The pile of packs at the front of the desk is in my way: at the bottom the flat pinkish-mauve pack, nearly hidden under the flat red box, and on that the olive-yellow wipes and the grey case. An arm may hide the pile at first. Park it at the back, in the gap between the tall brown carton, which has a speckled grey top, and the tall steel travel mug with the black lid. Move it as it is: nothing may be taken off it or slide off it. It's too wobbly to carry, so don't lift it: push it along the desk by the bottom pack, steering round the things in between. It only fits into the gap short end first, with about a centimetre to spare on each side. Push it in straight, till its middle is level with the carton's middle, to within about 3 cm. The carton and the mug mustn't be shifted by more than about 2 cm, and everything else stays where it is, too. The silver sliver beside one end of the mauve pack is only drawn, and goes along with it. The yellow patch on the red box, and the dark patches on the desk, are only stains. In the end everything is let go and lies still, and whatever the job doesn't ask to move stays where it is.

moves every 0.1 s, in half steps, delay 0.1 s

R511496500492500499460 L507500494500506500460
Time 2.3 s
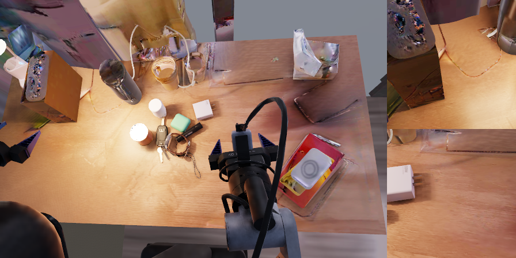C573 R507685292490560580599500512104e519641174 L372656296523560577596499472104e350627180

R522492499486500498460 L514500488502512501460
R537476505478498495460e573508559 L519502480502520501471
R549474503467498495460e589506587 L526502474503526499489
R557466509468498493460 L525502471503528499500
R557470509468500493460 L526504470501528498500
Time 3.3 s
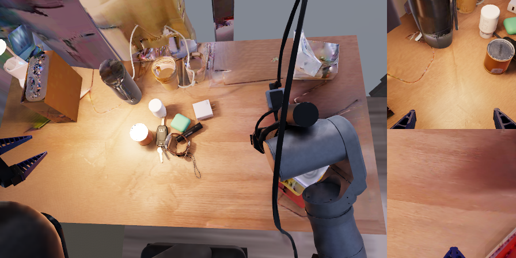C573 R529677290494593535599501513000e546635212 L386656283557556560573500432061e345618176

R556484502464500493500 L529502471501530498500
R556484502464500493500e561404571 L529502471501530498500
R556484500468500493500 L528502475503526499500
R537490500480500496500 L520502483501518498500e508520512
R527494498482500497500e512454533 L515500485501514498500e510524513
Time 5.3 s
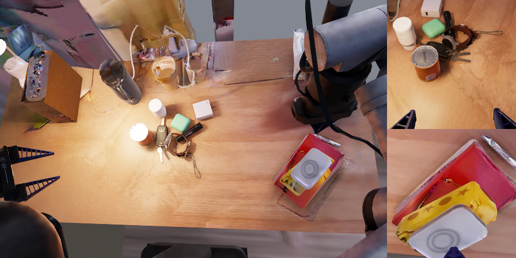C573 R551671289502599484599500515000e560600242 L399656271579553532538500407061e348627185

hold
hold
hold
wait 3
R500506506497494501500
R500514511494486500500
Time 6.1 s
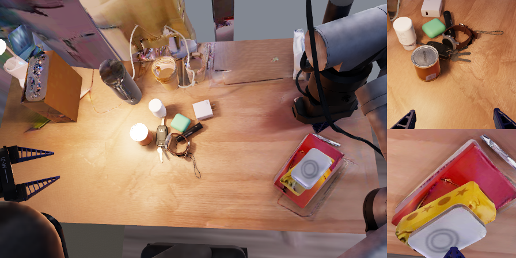C573 R552672289502599483599500515000e559600243 L399656271579553532538500407061e348628185

R498526514493476497500
R500532515491468496500e475492533
R499538517490468498500e472490536
R504542517491468496500
R501550513492468494500
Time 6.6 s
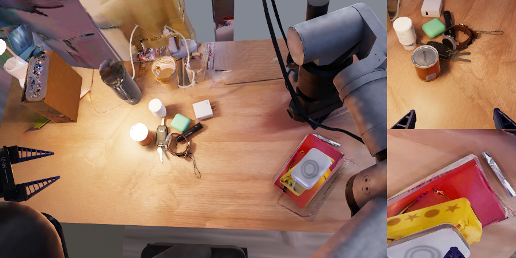C573 R552679293509597477592500540000e553600251 L399656271579553532538500407061e348628185

R499554513492468494500
R500560511492468494500
R499560508493472495500
R498542504494482498500e477508514
R499532502496486498500e483504510
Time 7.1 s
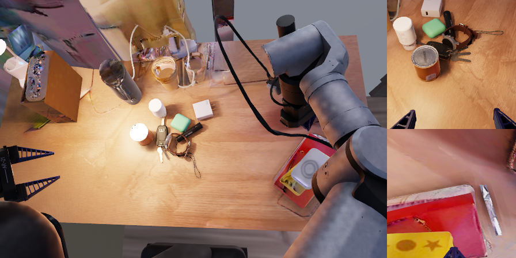C573 R552693296520595475578500563000e544606256 L399656271579553532538500407061e348628185

R503530503497486497500
R498532499497488497500
R501526498499492497500
R499522497498492499500
R499518497498494499500
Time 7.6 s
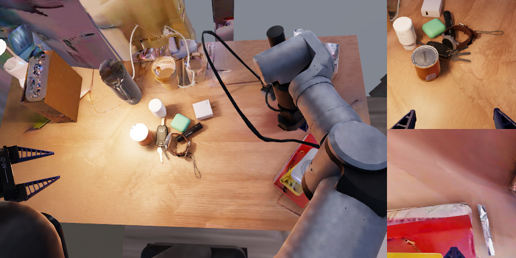C573 R553700297524594476571500571000e540608258 L399656271579553532538500407061e348628185

R499516497498496499500
R500516496498496499500
R499516497498494499500
R499516497498494499500
R499512497
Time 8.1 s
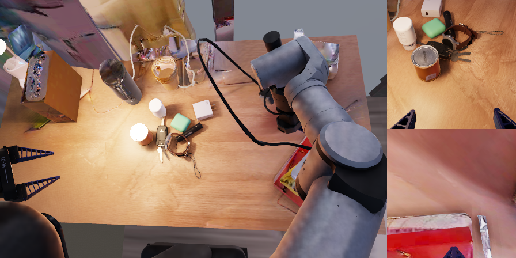C573 R553704297526594477567500574000e538610259 L399656271579553532538500407061e348628185

R498508495
R500504496
R499504497
R498504499
hold
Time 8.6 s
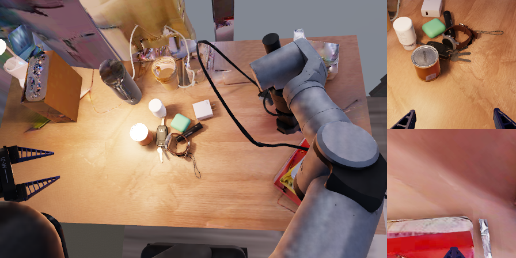C573 R553704297526594476567500574000e537611259 L399656271579553532538500407061e348628185

hold
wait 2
R494514500
R489528500
R493540497
R505544493498498499500
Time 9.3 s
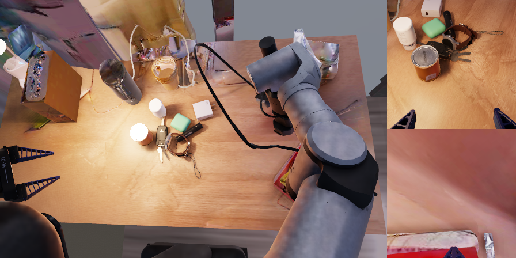C573 R551709297526594477567500575000e534613259 L399656271579553532538500407061e348628185

R517528485
R521510481
R527500483502510501500
R528500486502518501500
R537500479504528502500
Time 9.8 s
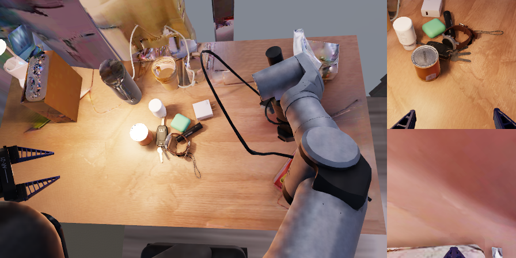C573 R555714294525594476569500572000e534615258 L399656271579553532538500407061e348628185

R544500473504536502500
R546498467503538503500
R543498466503540503500
R543498464504540502500
R540500462504540502500
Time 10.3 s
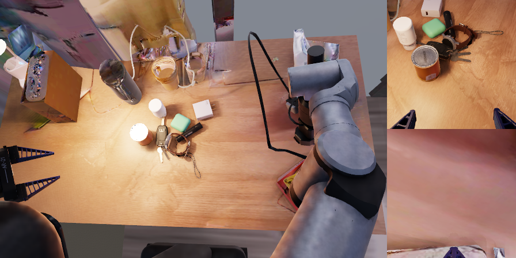C573 R565714287514595472588500547000e538614256 L399656271579553532538500407061e348628185

R539500460504538502500
R535498458504538500500
R531498457504538500500
R525500456504536502500e537500464
R523500455504536502500e539500460
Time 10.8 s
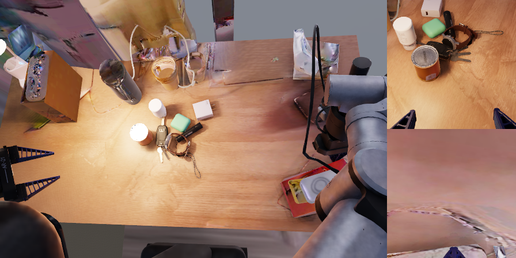C573 R574714275503596473599500510000e549613247 L399656271579553532538500407061e348628185

R522500453504538502500
R520500452504536502500
R518500451504536500500
R513498453504534500500
R510498456503530499500
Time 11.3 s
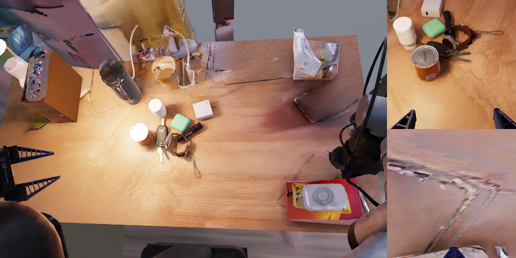C573 R579714263494597477597500476000e559612235 L399656271579553532538500407061e348628185

R505500472502520501500
R503500484502510501500
R503496497504510500500
R506494502505510498500
R515494511510518496500
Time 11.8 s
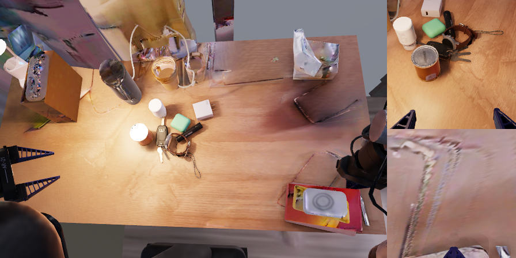C573 R581714259493598481593500463000e564610227 L399656271579553532538500407061e348628185

R522492516516528494500
R527492507514532493500
R523494501511534494500
R522496494506536496514
R521496491503536497506
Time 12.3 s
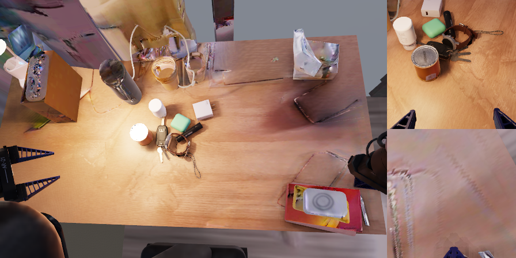C573 R586713261494600493580500439002e567607221 L399656271579553532538500407061e348628185

R520496489503536497506
R519496486503536499500
R513498484500536500513
R512498481500538500511
R511498479499538502517
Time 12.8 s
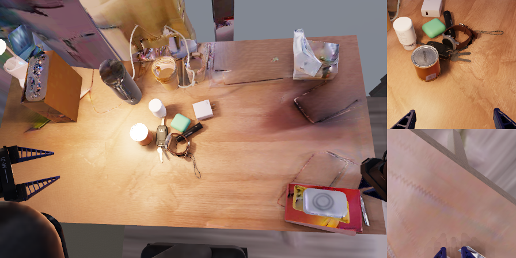C573 R590713257493600496551500414018e568607217 L399656271578553532538500407061e348628185

R509498478498536504512e498510484
R505500478498536506517e497512486
R497502475498538510512
R496502472497536512515
R495502472497536512510
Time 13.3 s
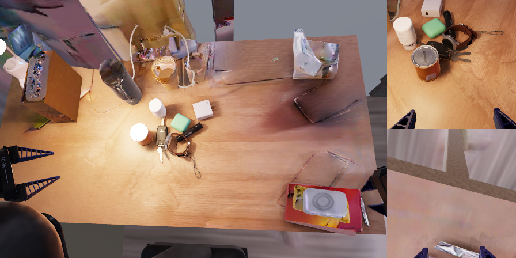C573 R591713250486599498521500402045e568608213 L399656271578553532538500407061e348628185

R496500483500522506506
R495500485500514506505
R490500487500516511500
R493502486498518510500
R493500491500516506500
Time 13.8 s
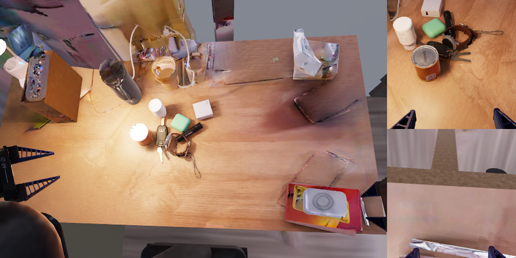C573 R589713245479598499504500400053e568609212 L399656271578553532538500407061e348628185

R491498496501512507500
R491500490501510509500
R493502491501510509500
R494500498501508507500
R497498503502504505500
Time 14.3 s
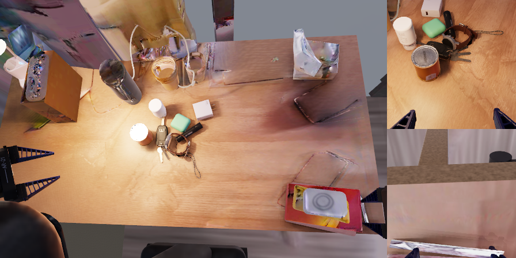C573 R587714242472596501493499400053e567611212 L399656271578553532538500407061e348628185

R498498506
R497498507
R498498506
R498498506
R498498504
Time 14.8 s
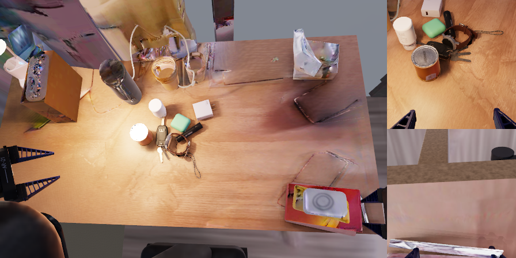C573 R587714243471596502493500400053e566612213 L399656271578553532538500407061e348627185

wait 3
R491500505 L498506499497500507500
R484502508501500503500 L499510497493498517500
R475502509501500509500 L500512496491498527500
R467500512501500513500 L498516495489498530500
R447500519500500520500 L500516496489500530500
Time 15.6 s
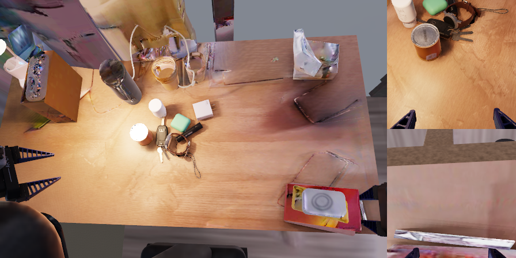C573 R583713245467594503493501400053e566613213 L398659271569566530540499409061e345625188

R436502519501498524500 L500516496487500531500
R429502514501498518500 L500516494488500529500
R430502507498500510500 L500514494489500526500e481490551
R446500495500494506500 L500510494492500518500
R444500500502494505500 L500510496492500518500
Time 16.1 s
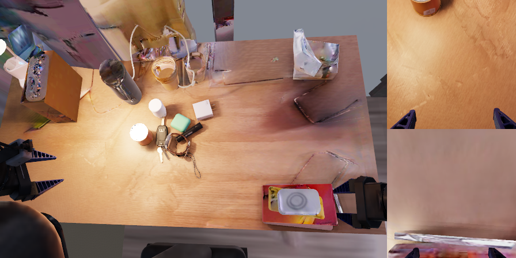C573 R565714249452588503495500400053e564615212 L396664270547585522543500410061e338620200

R436500501500498504500 L498516495488500523500
R444500498 L502512496492502518500
R445500496 L500512494491500520500
R438500498 L498518490487498525500e484468569
R445500496e496504472 L500512494492502518500e484462558
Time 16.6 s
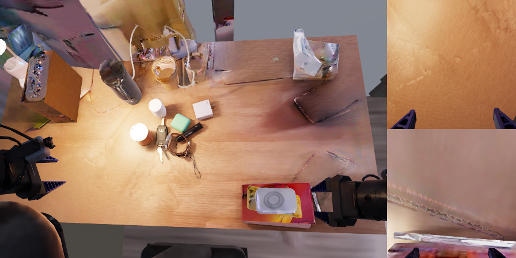C573 R550713250451587503494500400053e565614204 L396668268528595514546499411061e336617214

R445500496e495506476 L497514492492502518500
R433500500 L498520490488498523500
R440500499 L499516493490500520500e504478562
R443502496 L500518489490502518495e505474561
R436502497 L494526484488500523495
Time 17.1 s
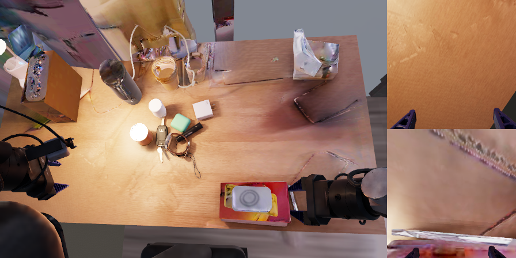C573 R537713251451587503495500400053e565614198 L394672266511599506547500412059e336613229

R441500497 L499522487490500520500
R441502497 L502530475492500514500e516500535
R434502498 L501546461491500516500e511498526
R439500496 L500538465493502512500
R443500496 L506536461501504498500
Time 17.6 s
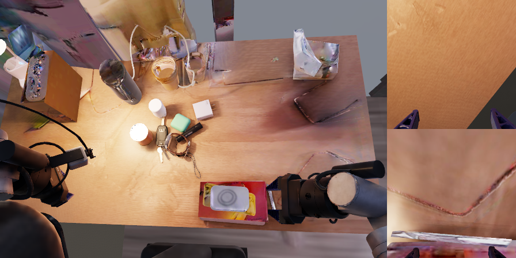C573 R522713251451587503495500400053e564615197 L394680260497600498547500412056e340613237

R440502499 L508542451507506488500
R438500498 L509538443504506486500e467474456
R436498501 L511532448505506483494e464462450
R429500503 L514530452509506478494
R438498502e483526499 L511524453503506482500
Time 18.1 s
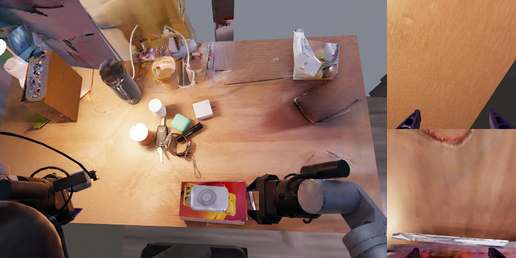C573 R508714251451587502495500400053e562618197 L397689251509599506544502410052e334609227

R441498501e481526499 L513520458504506480500
R434500503 L521522461510506476500
R440498499 L513518460505504483500
R440496499 L520514458505504483500
R435500501 L531514463510506476500
